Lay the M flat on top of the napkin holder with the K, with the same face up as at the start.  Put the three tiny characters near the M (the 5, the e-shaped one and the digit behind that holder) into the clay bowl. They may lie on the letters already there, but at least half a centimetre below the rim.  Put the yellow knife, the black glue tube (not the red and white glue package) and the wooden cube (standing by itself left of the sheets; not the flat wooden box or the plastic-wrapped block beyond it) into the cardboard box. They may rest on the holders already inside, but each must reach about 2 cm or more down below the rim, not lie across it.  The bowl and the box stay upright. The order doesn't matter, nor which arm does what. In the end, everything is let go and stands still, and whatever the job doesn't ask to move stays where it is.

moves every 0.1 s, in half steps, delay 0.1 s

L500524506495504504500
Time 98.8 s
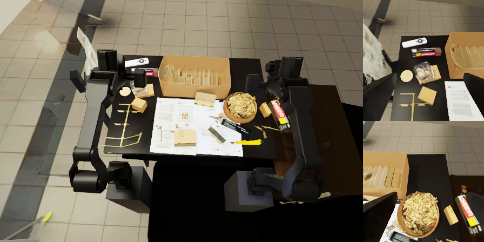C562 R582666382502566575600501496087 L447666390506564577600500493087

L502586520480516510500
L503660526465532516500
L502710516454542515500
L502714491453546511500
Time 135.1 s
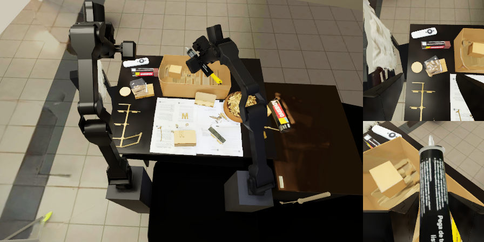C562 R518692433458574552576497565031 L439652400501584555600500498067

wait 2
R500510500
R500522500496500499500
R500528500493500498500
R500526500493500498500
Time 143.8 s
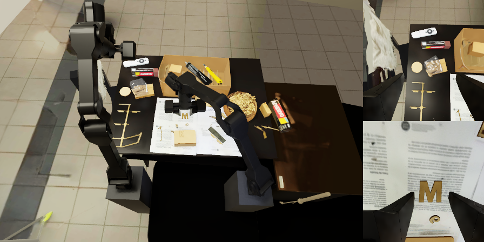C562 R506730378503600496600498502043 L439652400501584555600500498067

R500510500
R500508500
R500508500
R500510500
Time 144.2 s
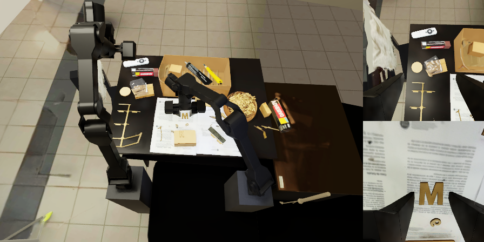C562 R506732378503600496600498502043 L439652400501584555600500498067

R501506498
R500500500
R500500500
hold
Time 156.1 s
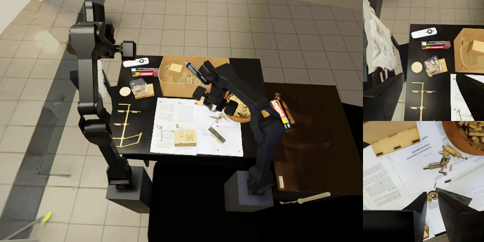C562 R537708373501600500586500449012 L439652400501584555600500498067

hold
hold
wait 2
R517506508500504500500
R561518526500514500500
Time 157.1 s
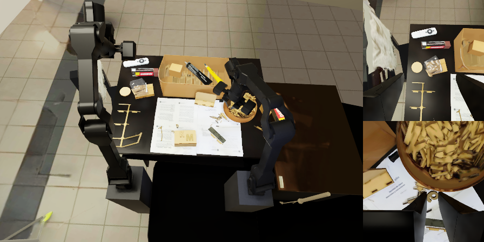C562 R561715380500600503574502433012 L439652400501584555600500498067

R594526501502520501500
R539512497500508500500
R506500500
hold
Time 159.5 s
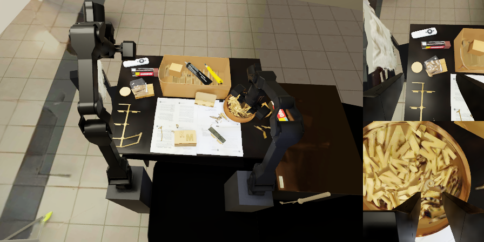C562 R576721380499600504566503425026 L439652400501584555600500498067

R433452490499470498500
R437454489498474499500
R462474492498484501500
R489492499
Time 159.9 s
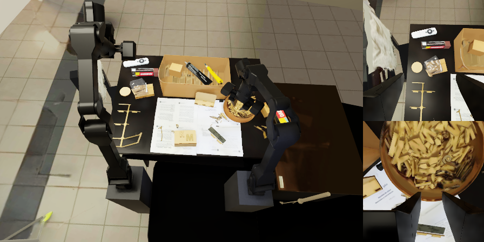C562 R565713378499600502579502438026 L439652400501584555600500498067

hold
hold
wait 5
R485500504500496500500
R445506511499480498500
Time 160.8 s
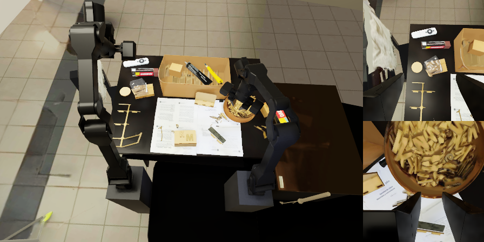C562 R564712379499600502580503439026 L439652400501584555600500498067

R392514514497458497500
R343524509495442497500
R311532493495432497500
R296540470495426497500
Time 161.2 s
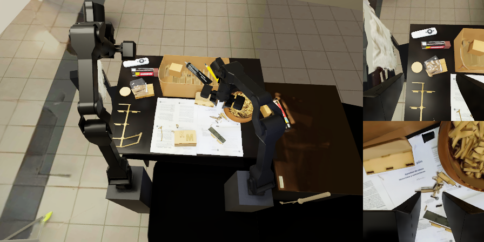C562 R540716381500600500594500466026 L439652400501584555600500498067

R300544446495428497500
R322544430495436497500
R365538432497450497500
R419524454499468496500
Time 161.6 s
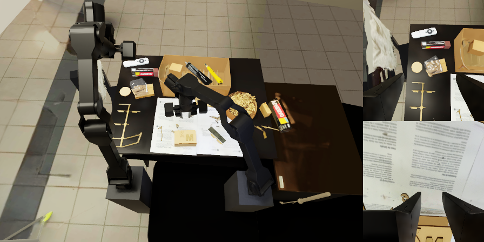C562 R503725370502600497599499513026 L439652400501584555600500498067

R469510480499486498500
R495502497
hold
hold
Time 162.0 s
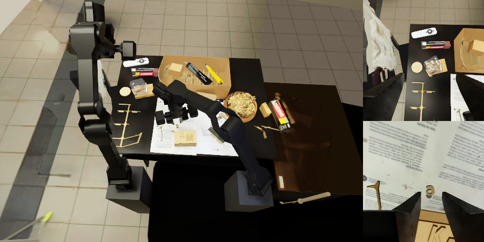C562 R496727366503600496597498523026 L439652400501584555600500498067

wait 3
R499508498
R501516496
R501520496
R499518498
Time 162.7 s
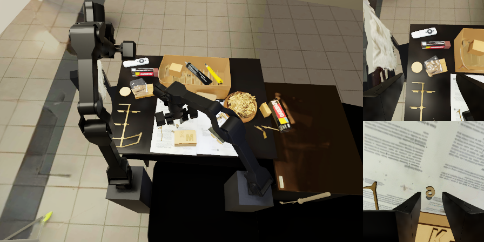C562 R496729365503600496597498523026 L439652400501584555600500498067

R500514500
R501512502
R502508499500500500495
R500502500500500500495
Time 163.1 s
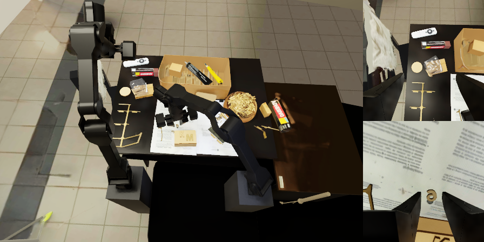C562 R496732365503600496597498524025 L439652400501584555600500498067

R500500500500500500495
R500500500500500500495
R500500500500500500495
R502500501500500500495
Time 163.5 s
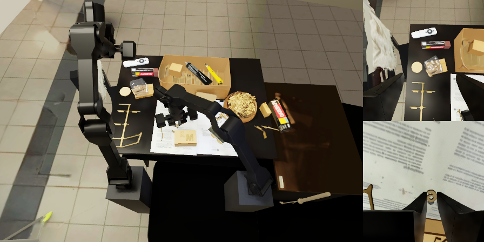C562 R496732365503600496597498524013 L439652400501584555600500498067

R500500500500500500495
R500500500500500500495
R500500500500500500495
R500500500500500500495
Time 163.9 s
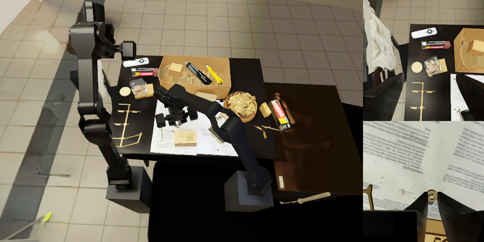C562 R496732365503600496597498524009 L439652400501584555600500498067

R500500500500500500495
R500484500500502500508
R500468500
R529456506500512500500
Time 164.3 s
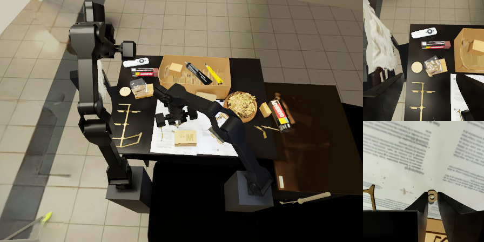C562 R496730365503600497597498523009 L439652400501584555600500498067

R558454513500522500500
R576450518500528500500
R578450518500530500500
R577448516500530500500
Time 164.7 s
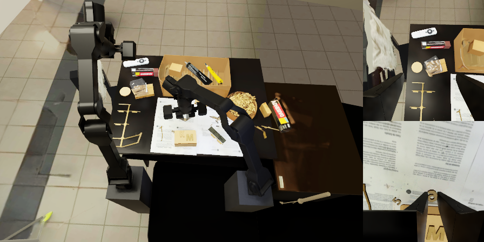C562 R507721368502600496600498508010 L439652400501584555600500498067

R577448516500530500500
R573452515500528500500
R568454514500526500500
R540474508500514500500
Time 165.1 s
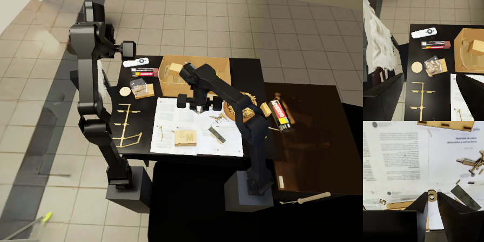C562 R522710371502600496599498488010 L439652400501584555600500498067

R511492503
hold
hold
hold
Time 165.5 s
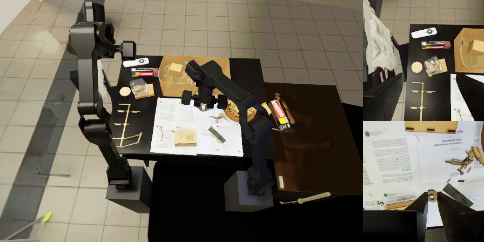C562 R525708372502600496599498484010 L439652400501584555600500498067

hold
R519504509500502500500
R567516533500508500500
R631534552500516500500
R675544553498520501500
R684546533500520500500
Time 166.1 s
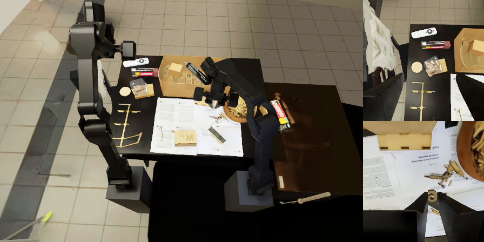C562 R542712379501600496597498476010 L439652400501584555600500498067

R661540513500518500500
R604528500500510500500
R543510498
R506502498
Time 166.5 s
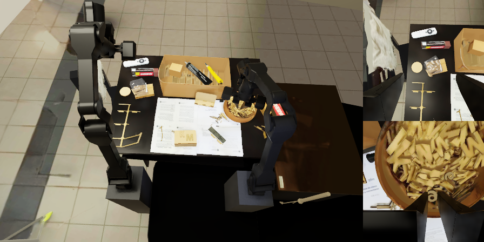C562 R570719382500600495594499467010 L439652400501584555600500498067

hold
hold
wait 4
R501510502
R500520500
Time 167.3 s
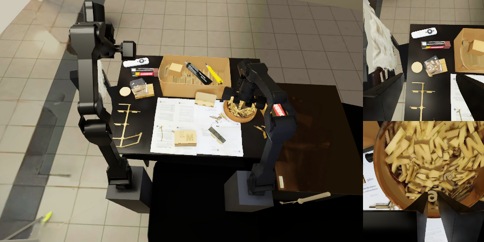C562 R570719381500600496594499467010 L439652400501584555600500498067

R500524500
R500524500
R500518500
R500514500
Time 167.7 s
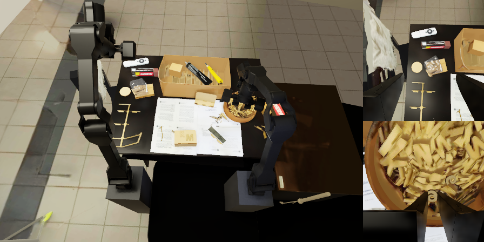C562 R570723381500600496594499467010 L439652400501584555600500498067

R500508500500500500517
R499506498500500500517
R500502500500500500509
hold
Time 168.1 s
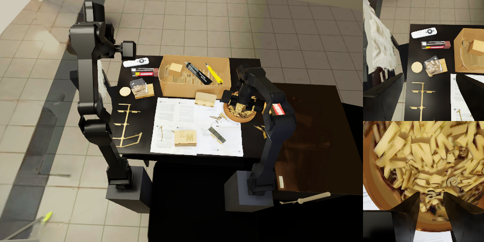C562 R570725381500600496594499467028 L439652400501584555600500498067

hold
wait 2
R498484499
R498468499500498500500
R467450493504484501500
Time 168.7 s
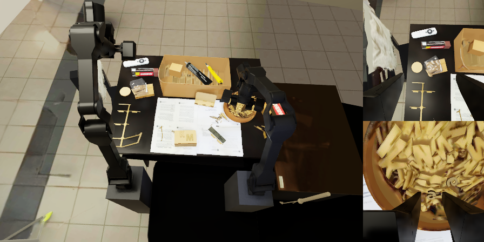C562 R570723382500600496594499467026 L439652400501584555600500498067

R437444482507472502500
R417440478509466504500
R418440475509466504500
R418440475509466504500
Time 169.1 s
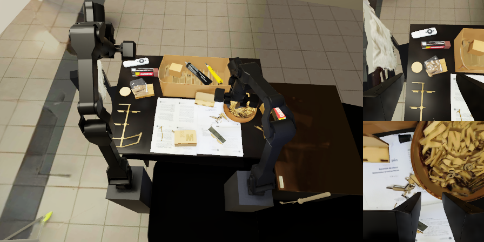C562 R557712378498600500599502484026 L439652400501584555600500498067

R418440475507466504500
R419438477509466504500
R419438477509466502500
R418440475509466502500
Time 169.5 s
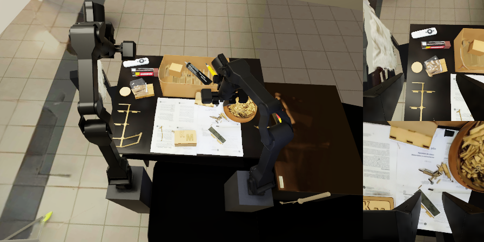C562 R541700374495600505600505508026 L439652400501584555600500498067

R418440475509466504500
R423444478509468504496
R428448479507468502500
R459470487504482501500
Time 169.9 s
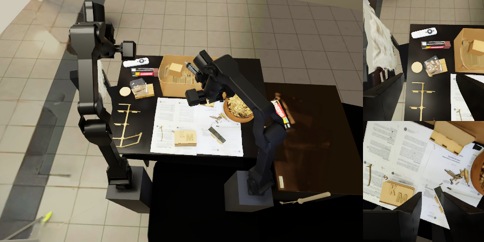C562 R525688369491599509595506531022 L439652400501584555600500498067

R488490495502494499500
hold
hold
hold
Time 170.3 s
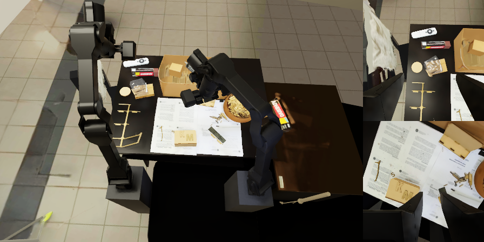C562 R521686368490599510593505536022 L439652400501584555600500498067

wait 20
R490508501498498499500
R465534502493488496500
R431568499489478491500
R407598489484470486500
R395618475483466484500
